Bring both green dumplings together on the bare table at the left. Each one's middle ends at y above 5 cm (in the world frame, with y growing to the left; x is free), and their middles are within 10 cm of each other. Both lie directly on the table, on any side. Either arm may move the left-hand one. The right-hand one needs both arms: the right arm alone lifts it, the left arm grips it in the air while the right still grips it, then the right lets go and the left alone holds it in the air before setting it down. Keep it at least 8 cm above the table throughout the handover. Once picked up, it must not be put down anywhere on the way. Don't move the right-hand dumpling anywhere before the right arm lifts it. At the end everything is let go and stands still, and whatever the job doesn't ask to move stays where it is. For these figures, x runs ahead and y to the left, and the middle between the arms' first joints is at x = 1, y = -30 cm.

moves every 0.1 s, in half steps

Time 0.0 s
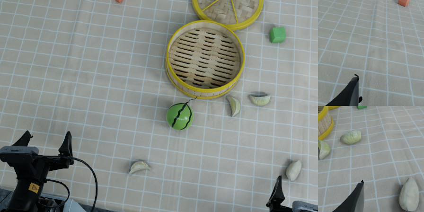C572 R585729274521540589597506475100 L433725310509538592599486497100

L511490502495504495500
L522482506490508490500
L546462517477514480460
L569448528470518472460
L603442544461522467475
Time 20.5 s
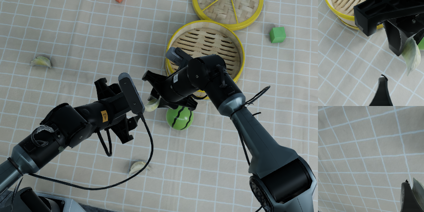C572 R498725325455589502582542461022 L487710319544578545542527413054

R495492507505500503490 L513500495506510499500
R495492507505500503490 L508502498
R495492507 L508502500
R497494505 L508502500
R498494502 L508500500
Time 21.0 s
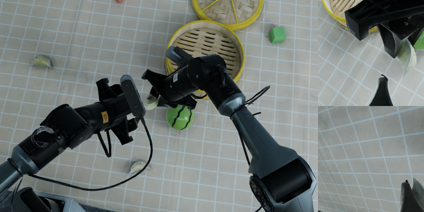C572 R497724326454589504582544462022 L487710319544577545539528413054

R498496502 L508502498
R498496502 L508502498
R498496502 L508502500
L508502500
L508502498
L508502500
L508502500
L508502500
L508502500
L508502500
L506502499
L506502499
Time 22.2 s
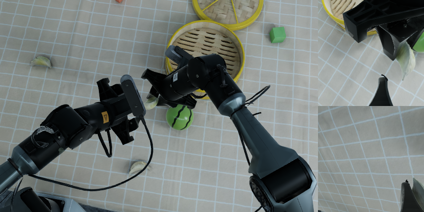C572 R497724326454589504581544462022 L488710319545577546540528413054

L504502497
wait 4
L502508502
L503514504
L508530507
L510542510
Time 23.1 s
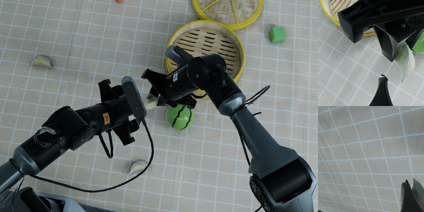C572 R497724326454589504581544462022 L489712319546576546539529413054

L513558514
L515564515
L514560518
L513554516
L512542516
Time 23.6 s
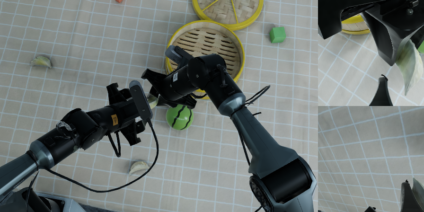C572 R497724326454589504581544462022 L492724322546576545539528412054

L507534515
L504524511
L502520510
L499514506
L497510505
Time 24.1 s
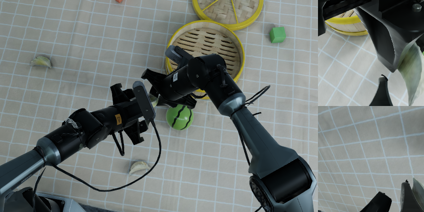C572 R497724326454589504581544462022 L493727323547576545539529412054

L497508505498498502495
L497508505498498502495
L497508505498498502490
L495506505498498502490
L495506505498498502490
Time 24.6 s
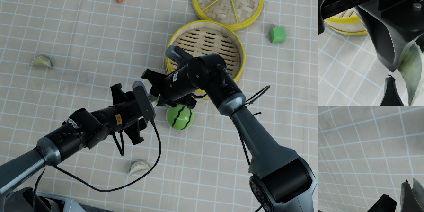C572 R497724326454589504581544462022 L493727323547576545539529412041

L495506505498498502490
L497506505498498502490
L497506505498498502490
L497506505498498502490
L497504505498498500490
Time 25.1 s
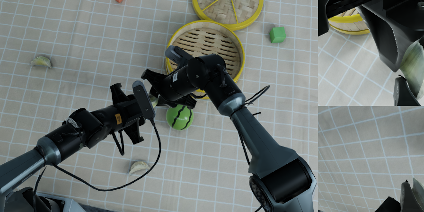C572 R497724326454589504582544462022 L493727323546576546539529413023

L498504502498498500490
L498506500498500500490
L498504500498498500495
L500504500498500502495
L498506500498500502495
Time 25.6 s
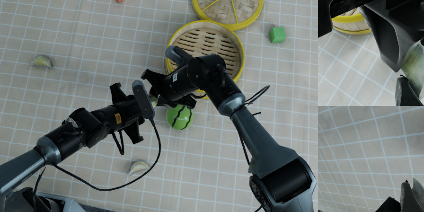C572 R497724326454589504582544462022 L493727323546576546539529413021

L498506500498500500505
L500506500
L498504500
L498504500
L498506500
L498506500
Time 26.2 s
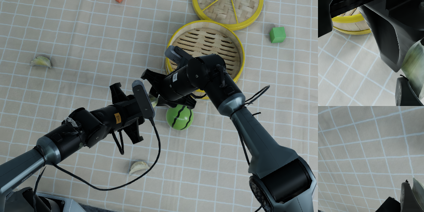C572 R497724326454589504582544462022 L493727323546576545539529412021

L498504500
L498504500
L500506500
L500506500
L498506500
L498504500
R502500500500500500528 L498504500
R502500500500500500528 L498506500
R500500498500500500522 L498504500
L498506500
L498504500
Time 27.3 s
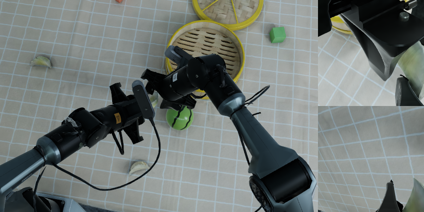C572 R497724326454589504581544462049 L493727323547576545539528412021

L498504500
L498504502
R505498505 L491500498
R509496512 L487496495498498502500
R518492527 L468494503498488498500
R525494540 L449494513497480496500
R536500556502500500500 L424504538496462493500
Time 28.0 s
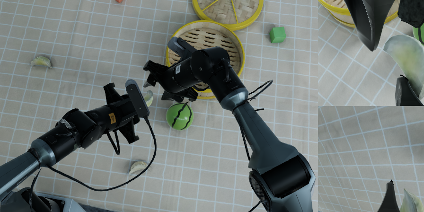C572 R498721332453588507580546463049 L488727324544576547545527415021

R542502563502500500500 L408512558496450489500
R540504563504502501500 L393522573497438484500
R537506560505502503500 L384524581500432480500
R527508541504500501500 L375526577502428479500
R520508528502500500500 L370532572502428479500
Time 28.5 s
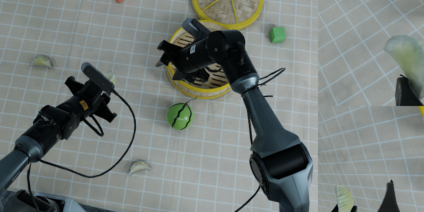C572 R505721345451586513578550463049 L465732340527573563580519443021

R511510512 L363534559501428477500
R504510501 L359534548504430479500
R504510497 L356532534504430479500
R503510495 L354530524506428478500
R505510495 L364536514508436482500
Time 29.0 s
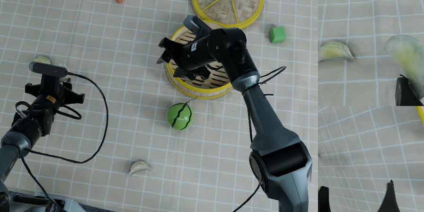C572 R506721346451586514578551463049 L435738349502569572599508489021

R505510495 L377542509511442483500
R505510495 L412550508512460489500
R505510495 L438554509513472493500
R505510495 L467550509513486495500
R505510495 L485544507512494498500
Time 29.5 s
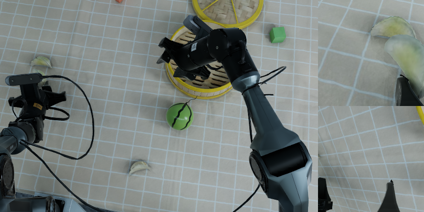C572 R506721346451586514578551463049 L419749351488564576599502514021

R505510495 L495528505508498498500
R505510495 L496516503
R504508497 L496508503
R502506498 L498506500
L498504498500498500524
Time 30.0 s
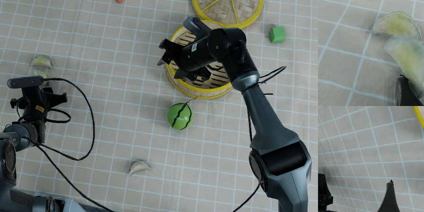C572 R506722345451587512579549463049 L419751352488562577599502514021

L498504498500498500524
L498504498500500500514
L495504497
L497506496
L497506496
L497506496
L497506496
L498506498
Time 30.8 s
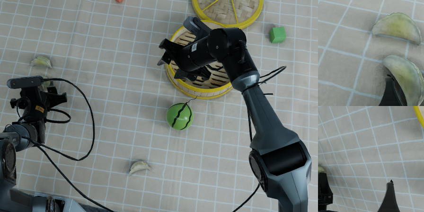C572 R506722345451587512579549463049 L419751352488562578599502514044

L498506498
L498504498
L498504498
L498504498
L498504498
L498504498
L498504498
L498504498
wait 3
L501496494
L500490492
L501476484
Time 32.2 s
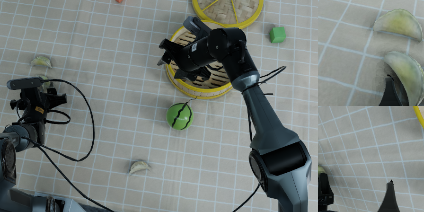C572 R506722345451587512579549463049 L419751351488562578599502514044

L501464477
L502454469
L501446465496498501500
L501446467496498501536
L504450469496500501536
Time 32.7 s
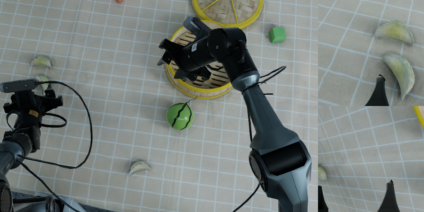C572 R506722345451587512579549463049 L418741345487562577599501516067

L505460476498502500522
L507468484
L505478495
L504484501
L505486503
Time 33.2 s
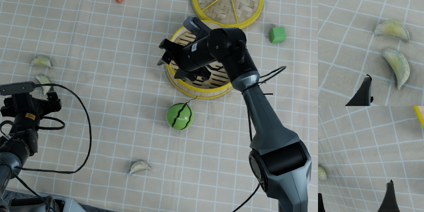C572 R506722345451587512579549463049 L419738342487563576599502515079

L505486505
L505486505
L505488505
L505488505
L506488507
L505488505
L505488505
L505488505
L505488505
L505488505
L505488505
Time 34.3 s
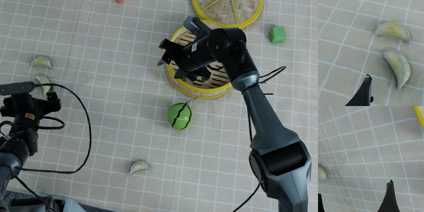C572 R506722345451587512579549463049 L419737342487563577599502515079

L505490505
L505492503
L502496502
hold
hold
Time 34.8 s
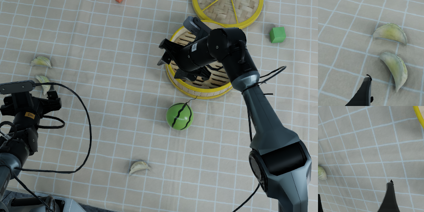C572 R506722345451587512579549463049 L419736343487562577599502515079

hold
hold
hold
hold
hold
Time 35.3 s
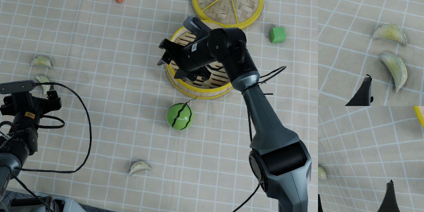C572 R506722345451587512579549463049 L419736343487562577599502515079

done
